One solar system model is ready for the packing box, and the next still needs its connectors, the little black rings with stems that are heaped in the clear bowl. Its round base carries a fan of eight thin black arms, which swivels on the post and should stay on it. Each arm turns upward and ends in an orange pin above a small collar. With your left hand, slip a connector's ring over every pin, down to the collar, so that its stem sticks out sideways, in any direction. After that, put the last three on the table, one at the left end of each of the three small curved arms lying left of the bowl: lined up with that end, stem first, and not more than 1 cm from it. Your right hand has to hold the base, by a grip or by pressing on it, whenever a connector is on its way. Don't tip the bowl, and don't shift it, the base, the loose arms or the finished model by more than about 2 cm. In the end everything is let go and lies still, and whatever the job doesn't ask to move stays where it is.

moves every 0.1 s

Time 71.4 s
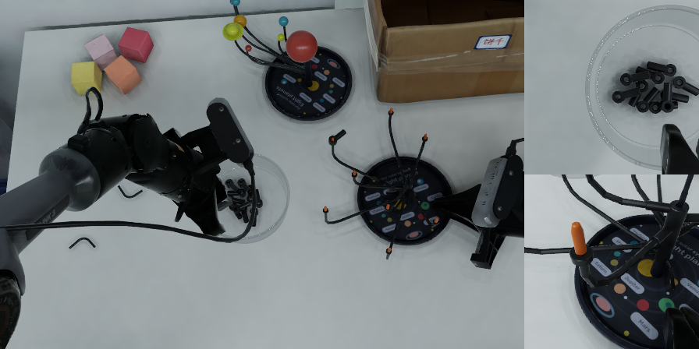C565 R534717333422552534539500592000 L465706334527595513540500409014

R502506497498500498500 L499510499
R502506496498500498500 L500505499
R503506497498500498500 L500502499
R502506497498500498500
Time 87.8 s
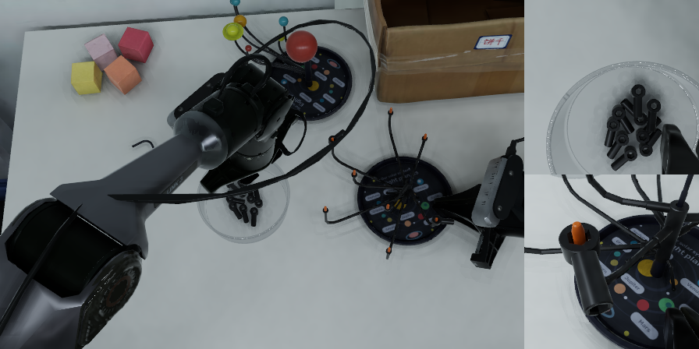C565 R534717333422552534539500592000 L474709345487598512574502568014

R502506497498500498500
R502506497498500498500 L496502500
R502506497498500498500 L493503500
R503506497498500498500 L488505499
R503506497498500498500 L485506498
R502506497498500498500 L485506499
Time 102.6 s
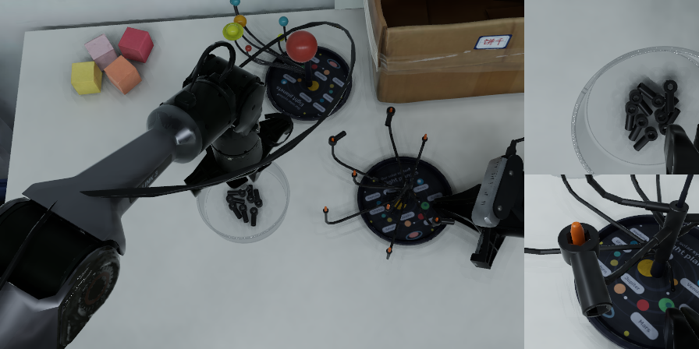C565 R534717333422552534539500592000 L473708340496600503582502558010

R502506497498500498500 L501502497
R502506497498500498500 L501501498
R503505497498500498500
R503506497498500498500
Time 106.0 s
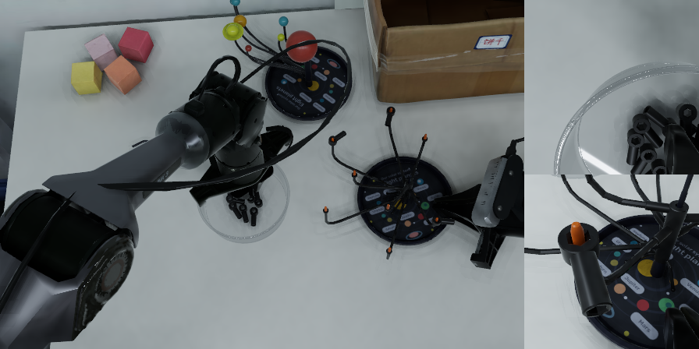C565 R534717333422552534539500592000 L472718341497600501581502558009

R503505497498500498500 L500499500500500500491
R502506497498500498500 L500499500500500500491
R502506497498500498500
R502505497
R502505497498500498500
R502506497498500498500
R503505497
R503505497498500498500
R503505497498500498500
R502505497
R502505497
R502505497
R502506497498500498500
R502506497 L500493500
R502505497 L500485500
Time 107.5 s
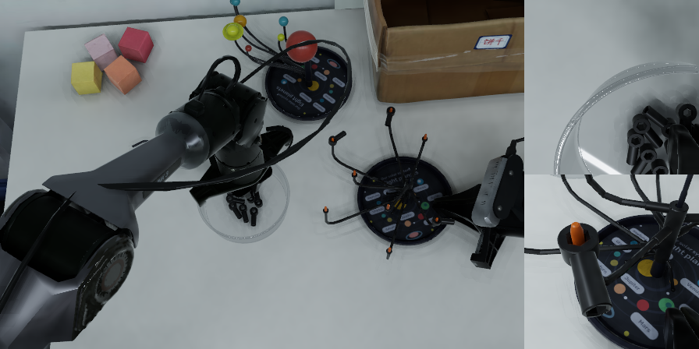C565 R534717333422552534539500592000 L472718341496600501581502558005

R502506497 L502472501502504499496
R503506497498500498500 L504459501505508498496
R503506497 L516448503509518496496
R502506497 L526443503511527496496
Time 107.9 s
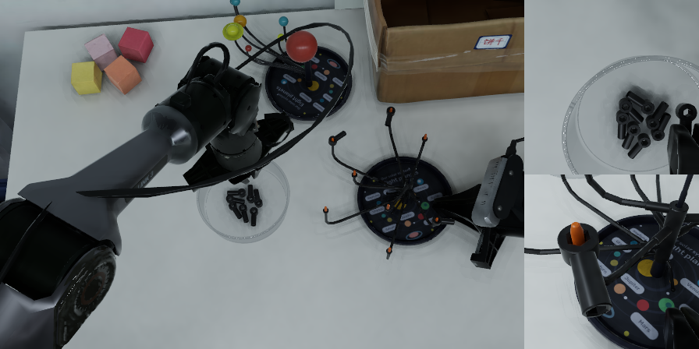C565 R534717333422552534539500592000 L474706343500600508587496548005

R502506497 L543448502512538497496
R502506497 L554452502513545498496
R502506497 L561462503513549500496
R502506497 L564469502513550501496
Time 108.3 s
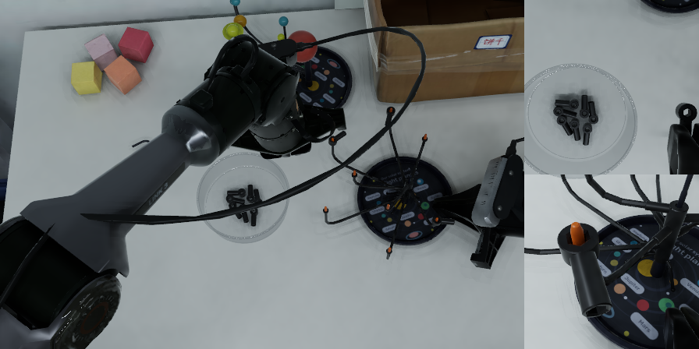C565 R534717333422552534539500592000 L489693344509598518599490506005

R502506497 L567479502513549503496
R502506497498500498500 L569489501513548504496
R503506497 L566497501512543504496
R503506497 L561502501512538503496
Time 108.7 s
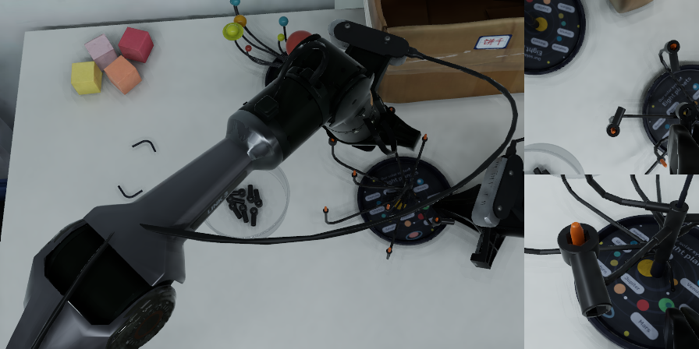C565 R534717333422552534539500592000 L511688345519595525588495452005

R503506497 L549507501509528502496
R502506496 L540510500507521501496
R502506496 L527511500504513501496
R502506496 L516510499502508501496
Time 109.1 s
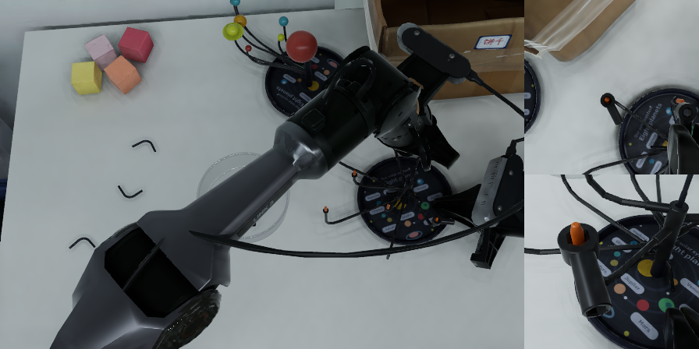C565 R534717333422552534539500592000 L525692346525593527570502429005

R502506497 L509505498500504501496
R502506497 L505501498
R502506496 L503498497
R502506496 L503498497
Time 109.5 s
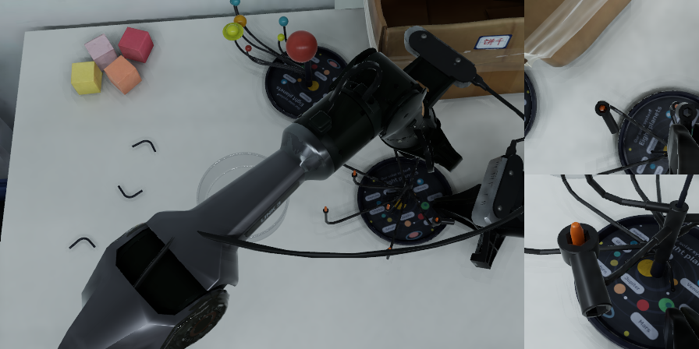C565 R534717333422552534539500592000 L526694346525593526569502428005

R502506497 L503498497
R502506497 L503498497
R502506497 L502498498
R502506497
R502506497
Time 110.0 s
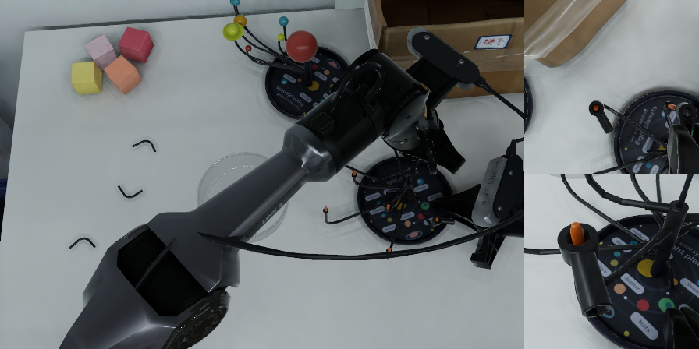C565 R534717333422552534539500592000 L527693345525593526568502427005

R503506497
R503506497
R502506497 L499501501
R502506497 L499502502
R502506497 L499504502
R502506497 L498505503
R502506497 L498506503
R502506497 L498507504
R502506497 L498508504
R503506497 L499508504
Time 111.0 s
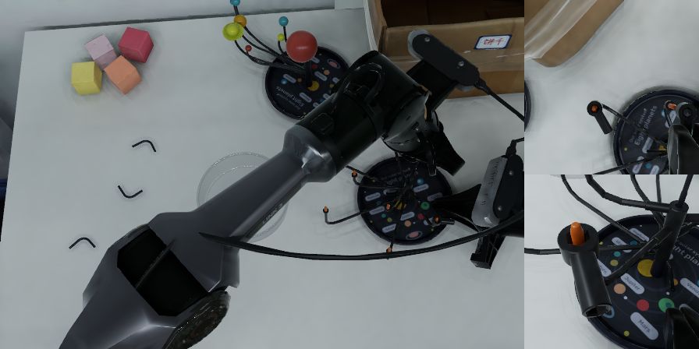C565 R534717333422552534539500592000 L527694345525593526568502427005

R503506497 L499507504
R502506497498500498500 L498505504
R502506497 L498505504
R502506497 L499504503
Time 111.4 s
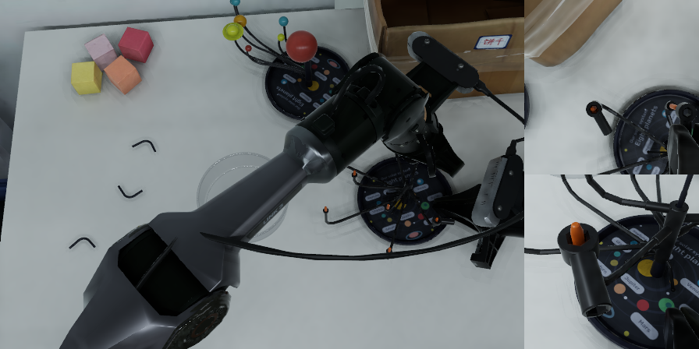C565 R534717333422552534539500592000 L527695345525593525568502427005

R502506497 L498503503
R502506497 L499503503
R503506497 L499502502
R503506497
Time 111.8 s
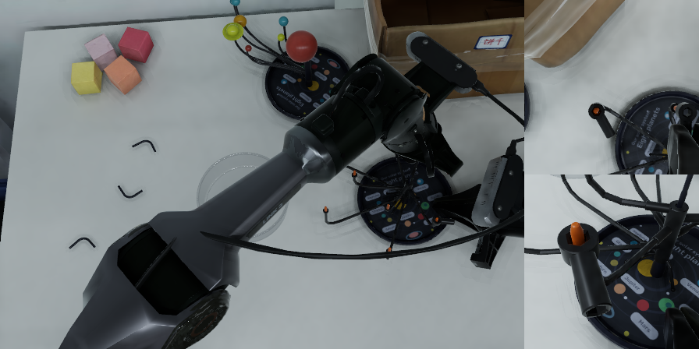C565 R534717333422552534539500592000 L527696346525593526568502427005

R502506497
R502506497
R502506497
R502506497 L500501500
R502506497 L500502500
R503506497 L500504500
R503506497 L500505500
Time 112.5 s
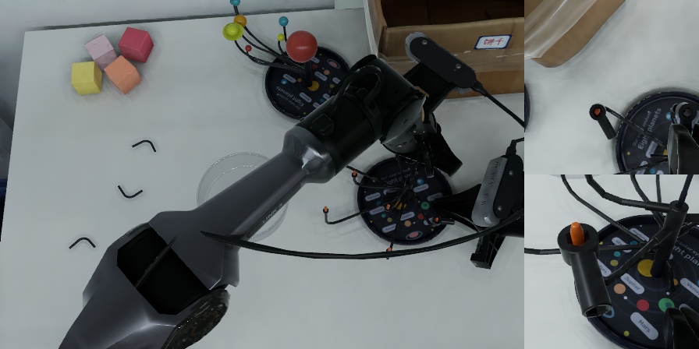C565 R534717333422552534539500592000 L527697346525593526568502427005

R502506497 L500506500
R502506497 L500506500
R502506497 L500506500
R502506497 L500505500
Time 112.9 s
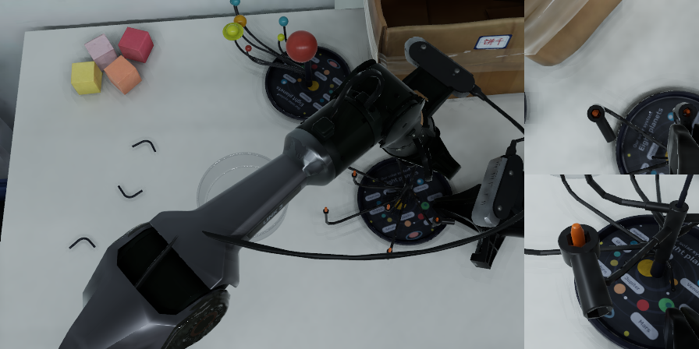C565 R534717333422552534539500592000 L527699346525593526568502427005

R502506497 L500504500
R502506497 L500503500
R503506497 L500502501
R503505497
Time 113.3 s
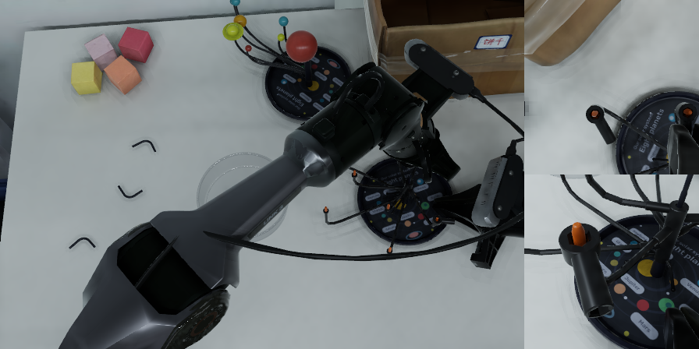C565 R534717333422552534539500592000 L527699346525593526568502427005

R502506497
R502506497
R502505496
R502506497
R502506497498500498500
R502506497
R503506497
R503505497
R502505497 L500500499500500500514
R502506497 L500500499500500500510
R502506497 L499492500500500500506
R503505497 L499485500
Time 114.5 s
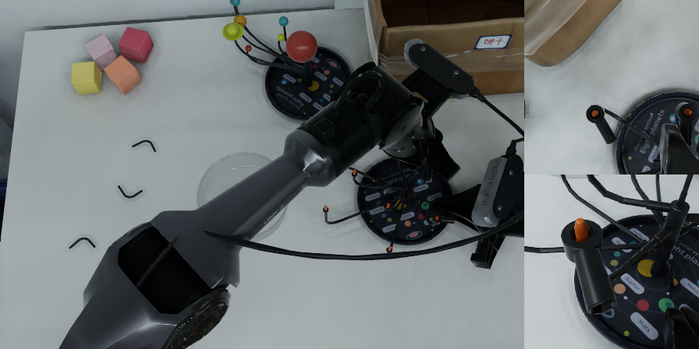C565 R534717333422552534539500592000 L527699346525593526568502427015

R502505497 L488481497498497501500
R502505497 L477479494497493501500
R502505497 L458484491494485502500
R502505497 L444488489493478502500
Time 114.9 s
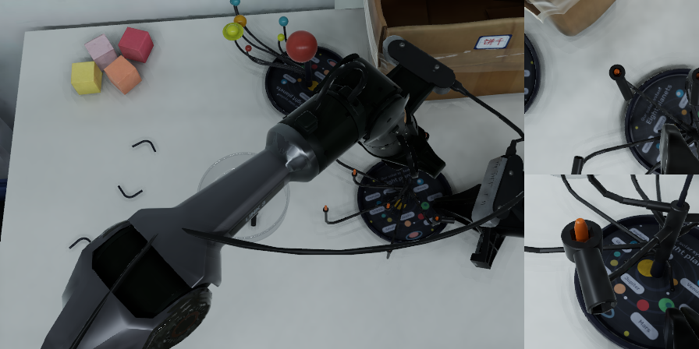C565 R534717333422552534539500592000 L521696344522595523573500431015

R503505497498500498500 L435495489493470501495
R503505497498500498500 L432500490494466500495
R502505497 L431506491496464499500
R502505497 L432510491496463499500
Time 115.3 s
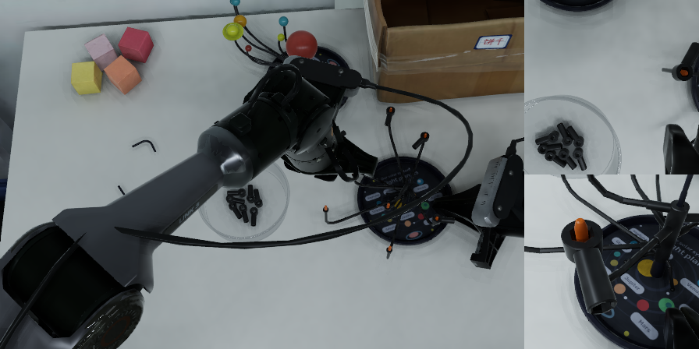C565 R534717333422552534539500592000 L495698339509598519594498467011

R502505496 L440517492497467500500
R502505497 L448521493497471501500
R502505497 L464523496497479501500
R502505497 L476524497497485502500
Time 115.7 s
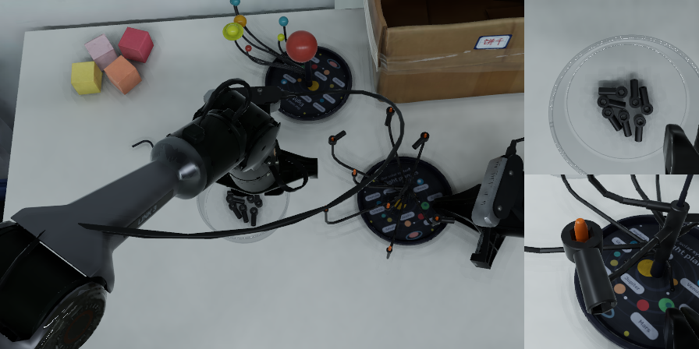C565 R534717333422552534539500592000 L478705337501599515600500498011

R503505497 L488518500499491501500
R503505497 L493517500499495502500
R502505497 L496511500
R502505496 L498505500
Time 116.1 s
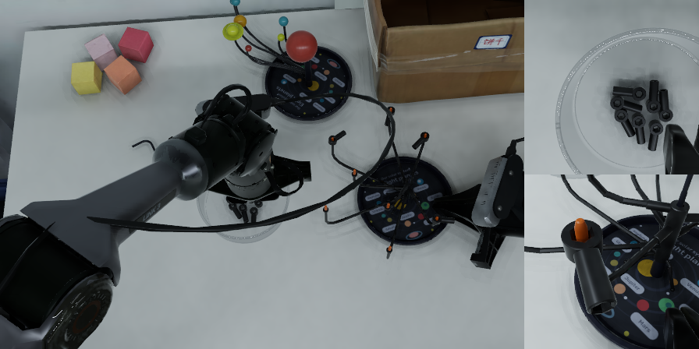C565 R534717333422552534539500592000 L476710336498599514600501504011

R502505497 L498502500
R502505497
R502505496
R502505497
R502505497
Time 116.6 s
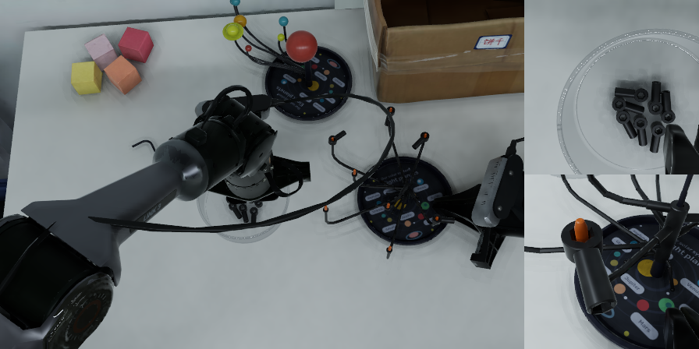C565 R534717333422552534539500592000 L476710337498599514600501505011

R502505497
R503505497
R503505497
R502505497498500498500
R502505497 L499500503
R502505497 L498500507
R502505497 L497502511
R502505497 L495503515
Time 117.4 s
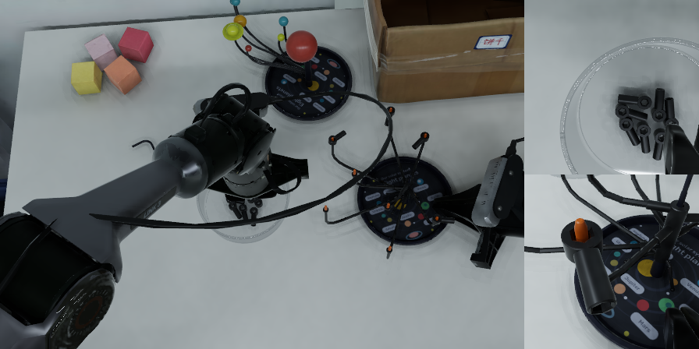C565 R534717333422552534539500592000 L475711338498599515600502505011

R503505497 L495504515
R503505497 L495504514
R502505497 L497505511
R502505497 L498505509
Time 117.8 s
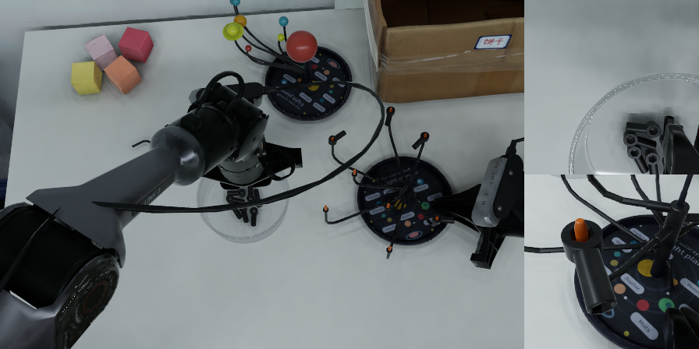C565 R534717333422552534539500592000 L473713343497599515600502505011

R502505497 L499506506
R502505497 L500507505
R502505497 L501509503
R502505497 L502511503
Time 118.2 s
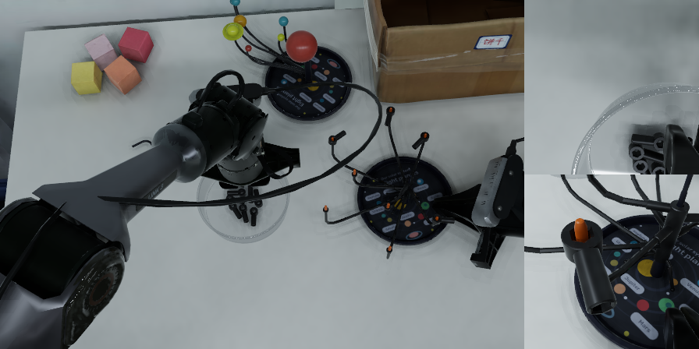C565 R534717333422552534539500592000 L473716344497599514600503505011

R503505497 L502508503
R503505497 L502505502
R502505497 L501502501
R502505496
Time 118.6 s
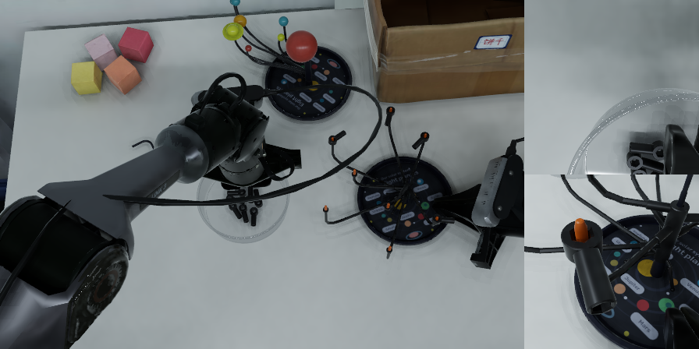C565 R534717333422552534539500592000 L473717344497599515600502504011

R502505497
R502505497
R502505497
R502506497
R502506497
R502505497
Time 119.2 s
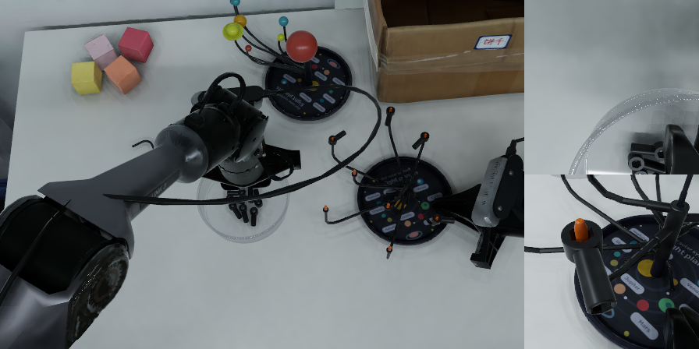C565 R534717333422552534539500592000 L473717344497599514600502504011

R503505497
R503506497
R502505497
R502505497
R502506497498500498500 L500503500
R502505497 L500506500
R502505497 L500507500
R503506497 L499506499
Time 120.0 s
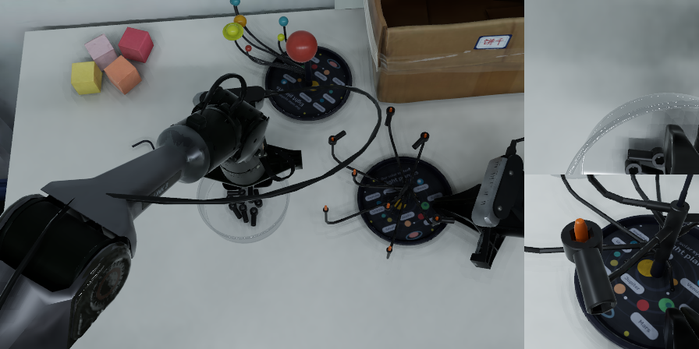C565 R534717333422552534539500592000 L473718345498599515600501504011

R503506497 L499504499
R502505497 L499503498
R502505497 L499502496
R502506497 L499502494
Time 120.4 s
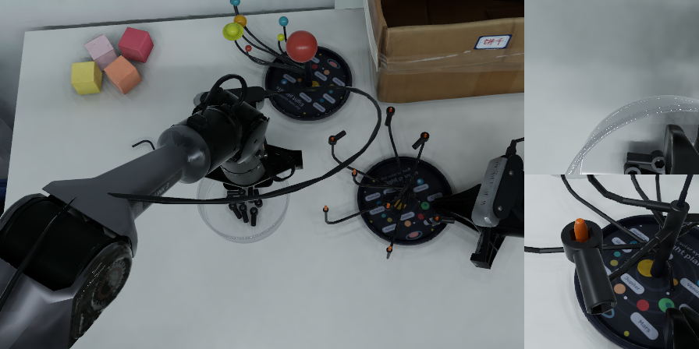C565 R534717333422552534539500592000 L473719345498599515600501504011

R502506497 L499501492
R502505497 L499500491
R503505497 L500499491
R503505497 L500500490
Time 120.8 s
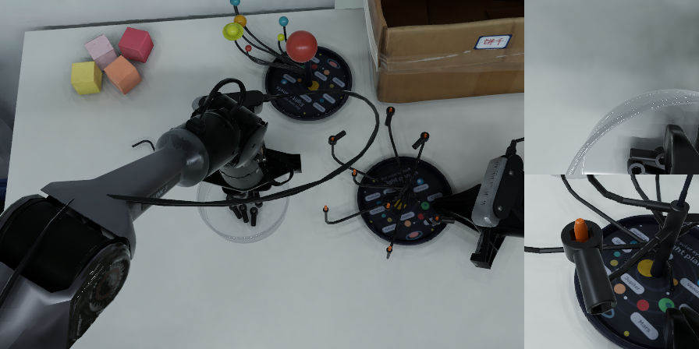C565 R534717333422552534539500592000 L473720344498599515600501504011

R503506497 L501499492
R502506497 L500499493
R502505496 L500499494
R502505497 L500499494
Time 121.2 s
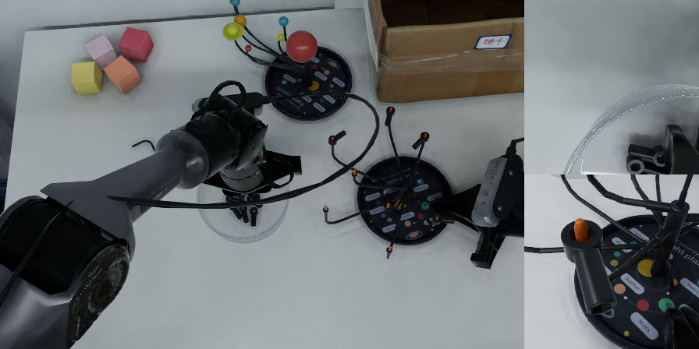C565 R534717333422552534539500592000 L473720343498599515600501505011

R502505497 L500499494
R502506496 L500499496
R502505497 L500499498
R502505497
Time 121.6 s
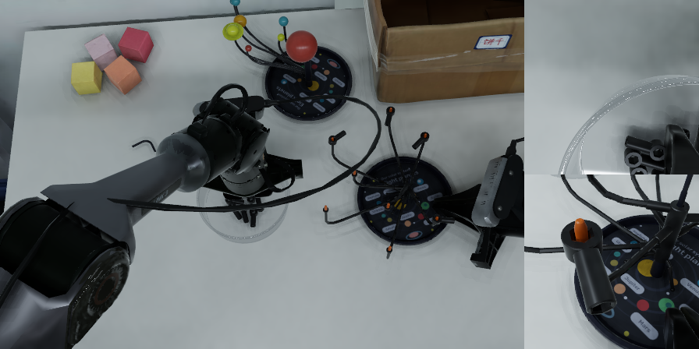C565 R534717333422552534539500592000 L473720342498599514600501505011

R502505497
R502506497 L499500500500501500490
R502506497 L499500500500501500490
R503505497
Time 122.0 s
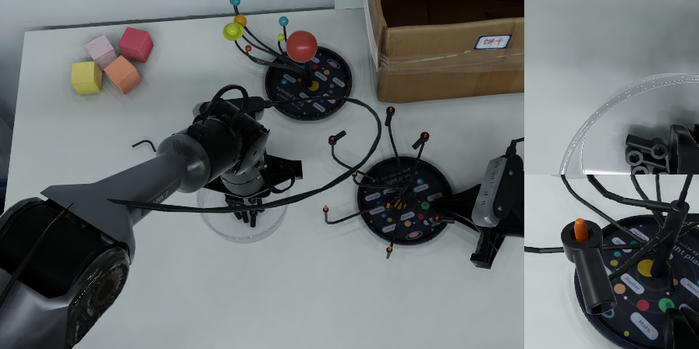C565 R534717333422552534539500592000 L473720341498599514600501504006

R503505497
R502505497
R502506496
R502506497498500498500
R502505497
R502505497
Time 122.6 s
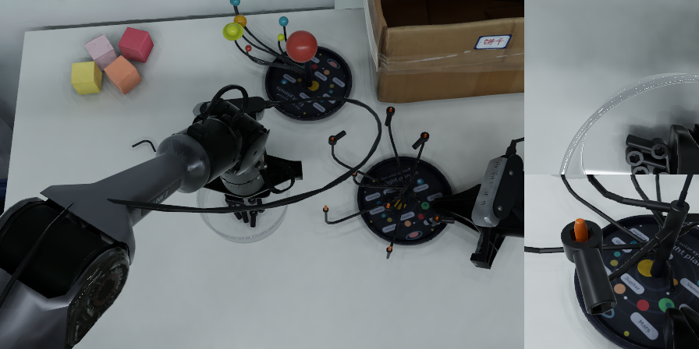C565 R534717333422552534539500592000 L473720341498599514600502504005

R502506497
R503505497
R503505497
R502506497
R502506497 L500492500
R502505497 L500485500
R502505497 L502473499501502499496
R502506497 L503464498502503499496
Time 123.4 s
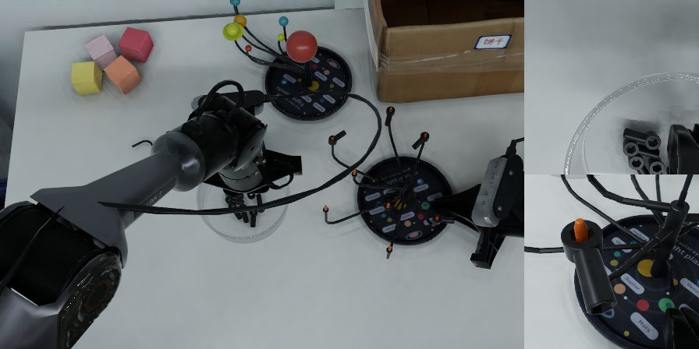C565 R534717333422552534539500592000 L473714342499599516600501502005

R503505497 L512455492503510498496
R503505497 L522450486504515498496
R502505497 L538453477503524498496
R502505497 L548459470502529500496
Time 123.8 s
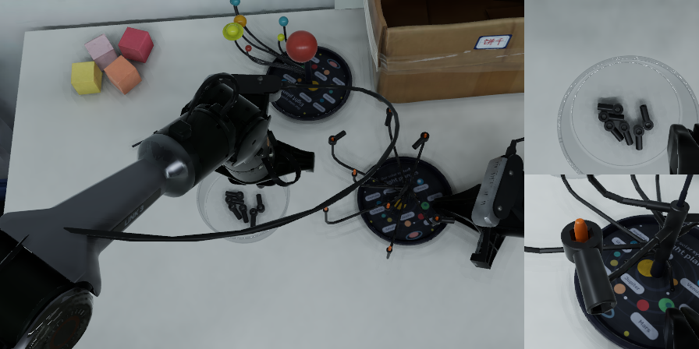C565 R534717333422552534539500592000 L481699338505598521599499483005

R502505497 L555468466500534501496
R502505497 L558474464499535502496
R502505497 L560481463499536502496
R503505497 L560486462499536502496
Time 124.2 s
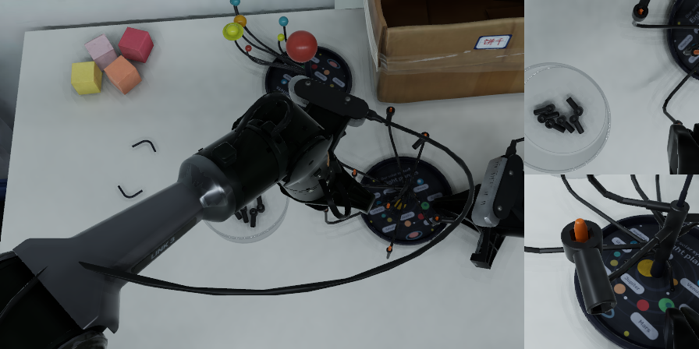C565 R534717333422552534539500592000 L499690327512598518584500445005

R503506497498500498500 L556496464498532503496
R502506497 L551503466497528504496
R502505497 L542509471497521503496
R502505497 L534511476497517503496
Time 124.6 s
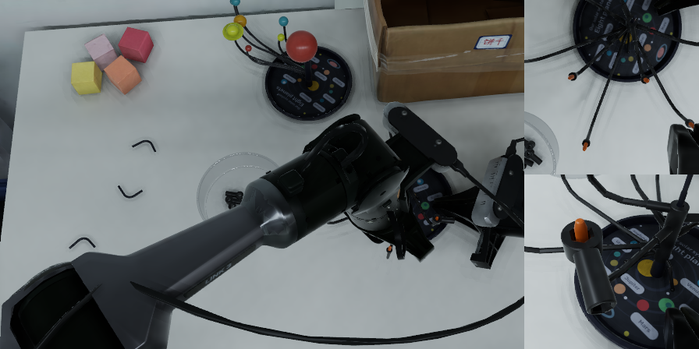C565 R534717333422552534539500592000 L515689317514598513563501422005

R502505497 L523512483498511502496
R502505497 L515512488498507502496
R502505497 L508509493498503502496
R503505497 L505506496
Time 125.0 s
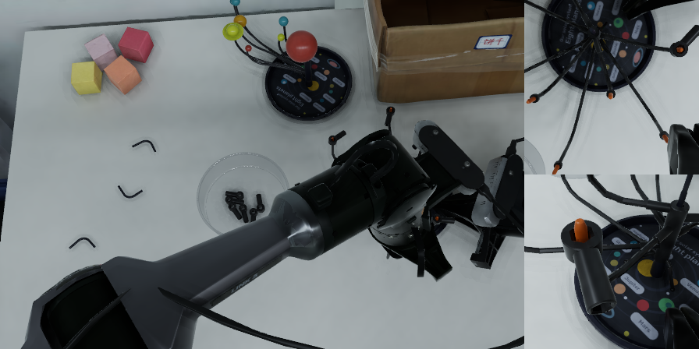C565 R534717333422552534539500592000 L519692314514598511557501418005

R503505497 L503504497
R502505497 L502503497
R502505497 L502504496
R502505496498500498500 L502503497
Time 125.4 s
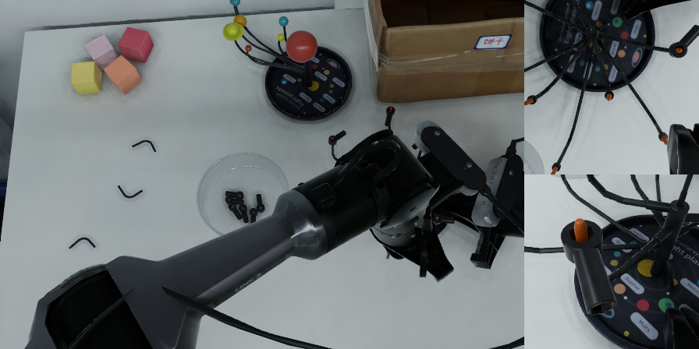C565 R534717333422552534539500592000 L520692314513599511557501418005

R502505497 L501502498
R502505497
R502505497
R503505497
R503505497 L499501502
R502505497 L498502504
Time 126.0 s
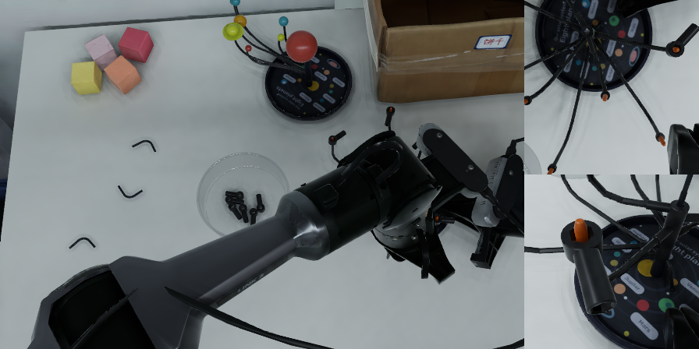C565 R534717333422552534539500592000 L520693313513599510556501417005

R502505496 L498503506
R502505497 L497503508
R502505497 L498504507
R502505497 L498504507
